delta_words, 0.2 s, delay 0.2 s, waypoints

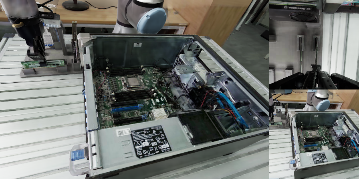R -276 357 412, 0 100 0, 29 0 -96, 2. Camera 410, 11 73 67, 99 -15 0

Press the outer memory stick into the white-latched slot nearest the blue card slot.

R up 58 near 1 cw 1 close 2
